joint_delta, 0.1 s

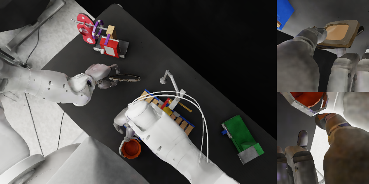R joints 99 -4 -31 89 -91 32 18, 225 72 122, -41 -42 -81, -19 -83 52, 25, tips -41 -82 195, -38 -112 194, -19 -80 96, 0 -82 92, 20 -87 81. L joints 57 -72 -10 106 -83 -39 -35, 392 286 62, 35 -39 -85, 74 68 -1, 24, tips -42 84 195, -40 116 196, -17 78 100, 1 80 93, 21 83 84. Camera 261 25 998, 15 14 -98, 68 -73 0

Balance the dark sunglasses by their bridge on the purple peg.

R500500500500500500500503t500500500i500501500 L512473506518506522514487t500500500r500500500
